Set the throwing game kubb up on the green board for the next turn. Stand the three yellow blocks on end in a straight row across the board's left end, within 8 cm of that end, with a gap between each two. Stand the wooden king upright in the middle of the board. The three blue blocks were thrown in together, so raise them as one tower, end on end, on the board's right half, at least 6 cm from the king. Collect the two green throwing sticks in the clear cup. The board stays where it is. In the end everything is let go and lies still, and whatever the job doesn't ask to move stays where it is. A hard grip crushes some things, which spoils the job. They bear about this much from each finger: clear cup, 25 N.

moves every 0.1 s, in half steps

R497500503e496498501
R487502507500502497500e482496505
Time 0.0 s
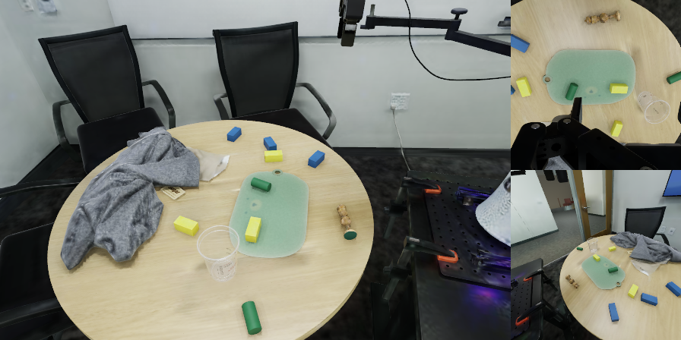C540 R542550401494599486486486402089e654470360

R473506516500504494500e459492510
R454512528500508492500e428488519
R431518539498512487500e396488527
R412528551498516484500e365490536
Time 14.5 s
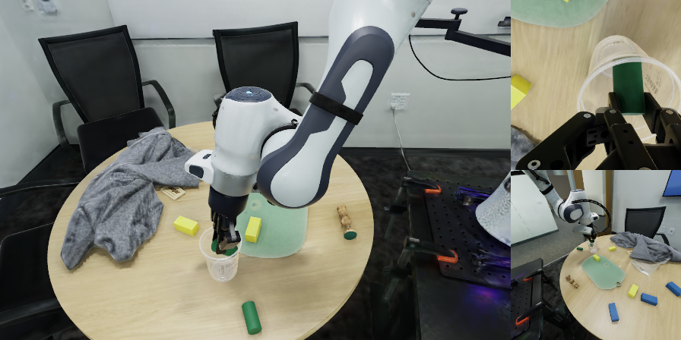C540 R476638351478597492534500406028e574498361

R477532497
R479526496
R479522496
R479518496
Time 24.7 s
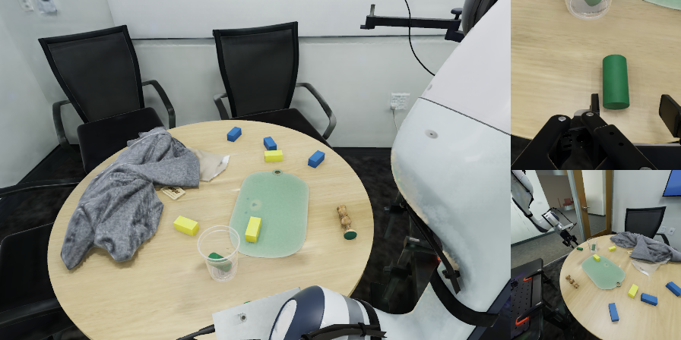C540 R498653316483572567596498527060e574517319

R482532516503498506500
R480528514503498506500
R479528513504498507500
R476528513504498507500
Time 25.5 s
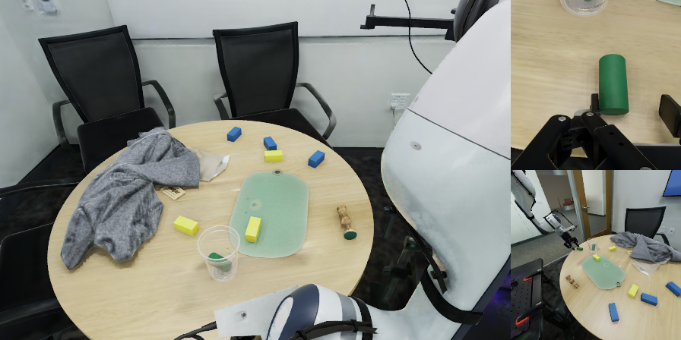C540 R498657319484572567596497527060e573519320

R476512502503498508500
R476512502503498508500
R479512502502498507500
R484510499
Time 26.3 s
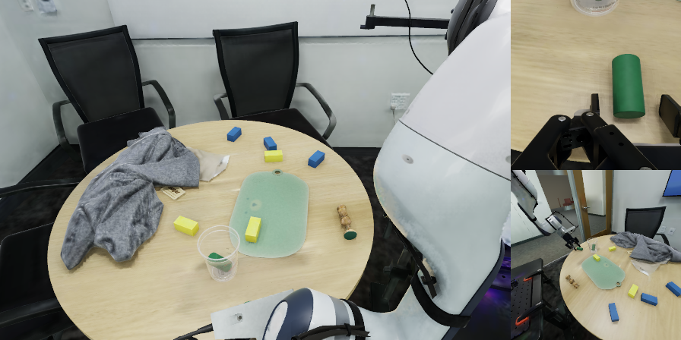C540 R495660319481571567596500528060e572522319

R503496500
R503496500
R503496500
R503496500
R504496501
R503496503
R503496503
R503496503501500499460
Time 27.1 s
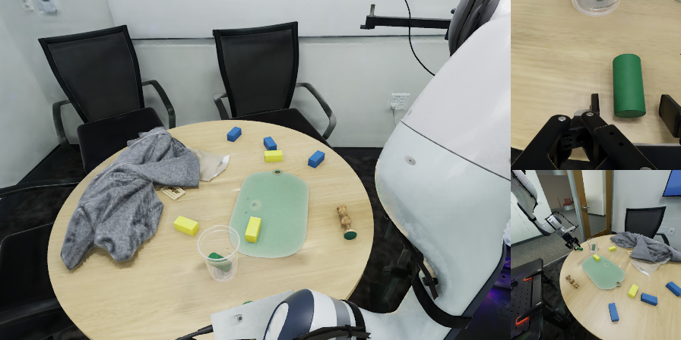C540 R495659319480571567596500528060e572522319

R504498501501500499460
R504498501501500499460
R504498501501500499460
R504496501501500499463
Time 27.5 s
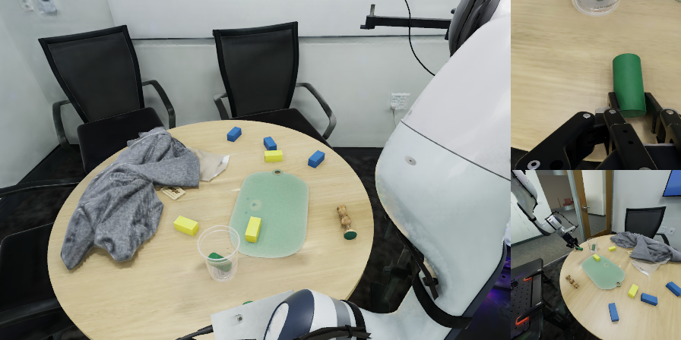C540 R495659319480571567596500528029e572522319

R504496501501500499472
R503454503496504499472
R503410503491506497472
R502370510479512493490
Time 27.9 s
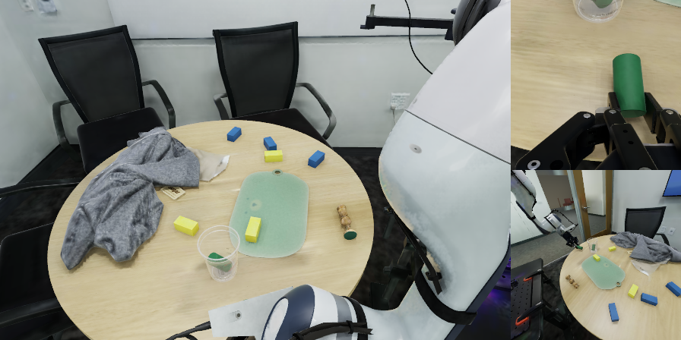C540 R494654319480572567596502527029e574518321

R502348518467516488490
R499348535459518485490
R494356547453520485490
R488378558449520487490
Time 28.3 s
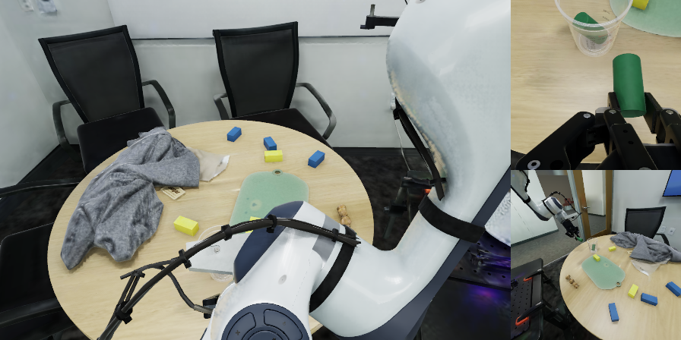C540 R490632323490583555599501516029e578502332

R481398562446518489490
R481428554446516492490
R481450546446516495490
R481468537446516498490
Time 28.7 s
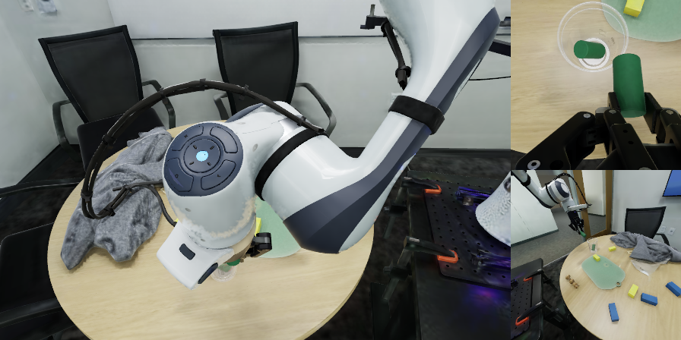C540 R486620334498594534600500504029e581493346

R478476531446516498490
R472480534446516501490
R468480539448518502490
R475484526462512505490
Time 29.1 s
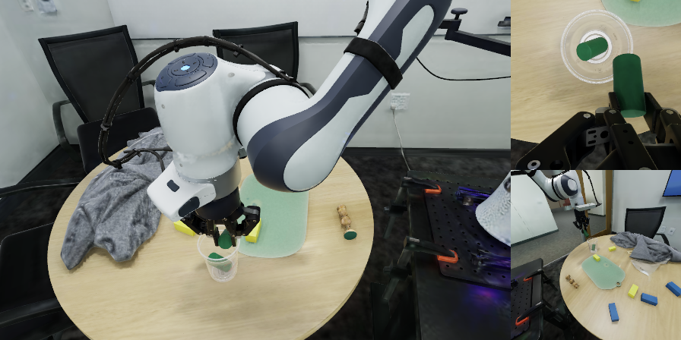C540 R483617341502599511600499493029e581491356

R475488526466510506490
R476492516469508506490
R475494514469506506490
R476494516475506506490
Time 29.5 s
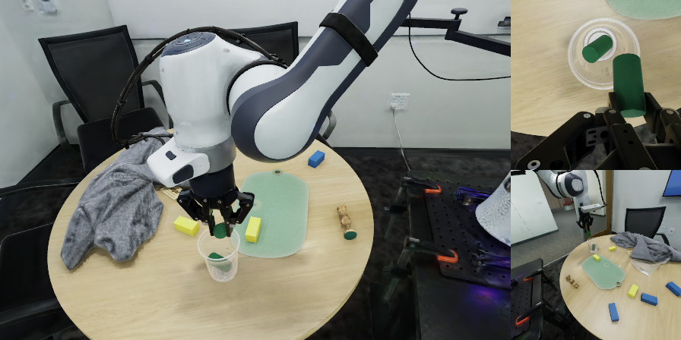C540 R480616345501600498599499487029e581491361

R476500516477504506490
R476504510480504506490
R477508506482502507490
R475512506482502507490
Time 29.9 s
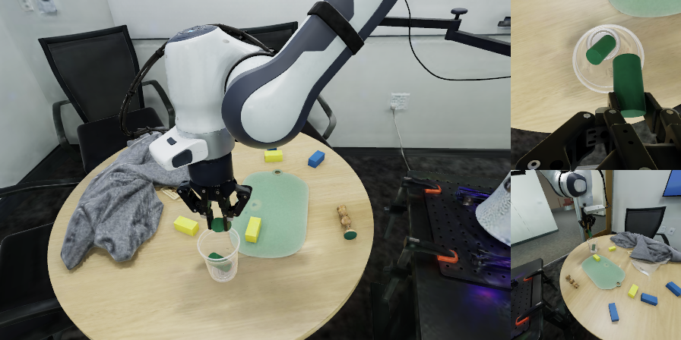C540 R479616347500600492599498484029e581491364

R476514507482502507490
R475514509482502507490
R477510506486500506490
R479506502490500507490
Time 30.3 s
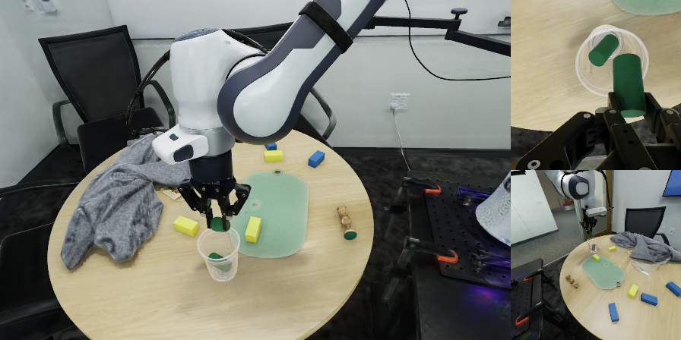C540 R479618349499599486598498482029e580492367

R479502496492498506490
R480500492493498507490
R482500493492498506490
R482502496493498507490
